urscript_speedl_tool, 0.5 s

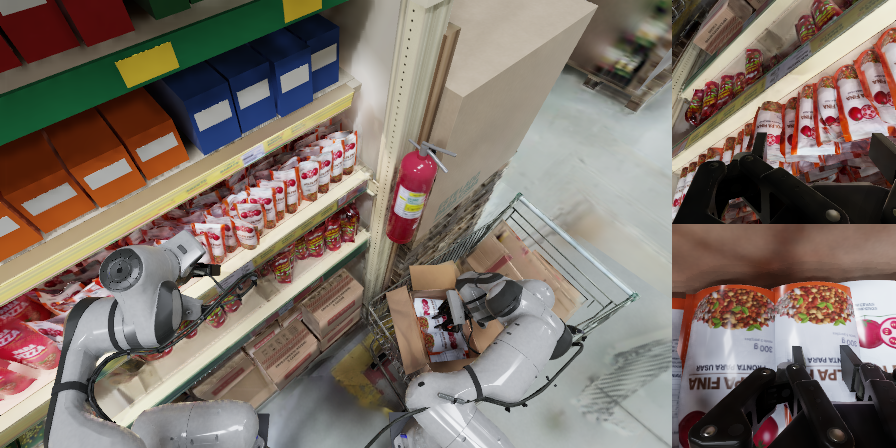R 426 1516 548, -60 80 -5, -8 0 100, 36. L -344 840 439, -2 88 47, -100 -3 2, 89. Camera 1133, 1 82 57, 100 -1 0

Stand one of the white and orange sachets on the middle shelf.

speedl(in_tool([0.078, -0.001, -0.079, 0.00, 0.00, 0.00]), a=5) # right
rq_move(254) # right
speedl(in_tool([0.000, 0.000, 0.000, 0.00, 0.00, 0.00]), a=5) # left
rq_move(0) # left
